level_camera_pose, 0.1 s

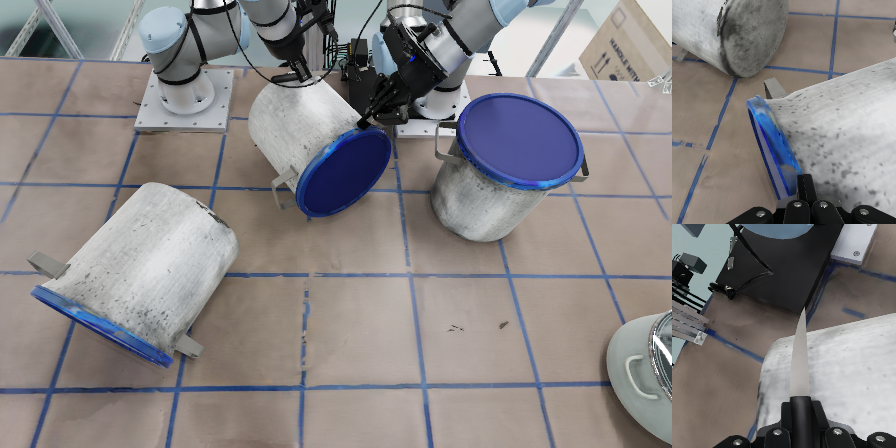R -42 542 692, 23 89 40, 45 27 -85, 17. L 86 529 534, -64 75 -17, -20 5 98, 1. Camera 795, 5 87 49, 100 -6 0
R489636423523589540545527415017 L522632383436575483480505598001

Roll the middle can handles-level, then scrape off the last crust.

R491636424520590539545526415000 L524633385437576484480504598000
